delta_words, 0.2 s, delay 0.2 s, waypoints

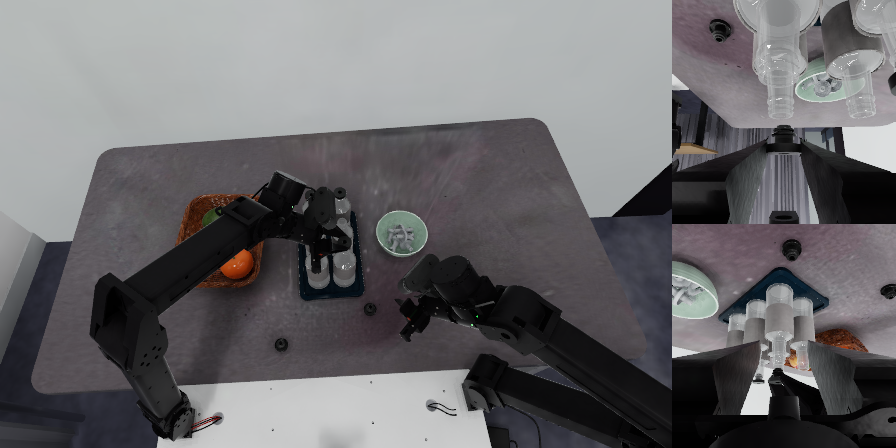R 128 724 273, -48 76 44, -67 0 -74, 39. L 5 734 394, 76 64 7, -7 -2 100, 28. Camera 920, -1 86 51, 100 1 0

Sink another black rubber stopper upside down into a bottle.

R right 0 tipaway 0 open 1 L right 1 down 2 near 2 tipnear 1 cw 1 close 28
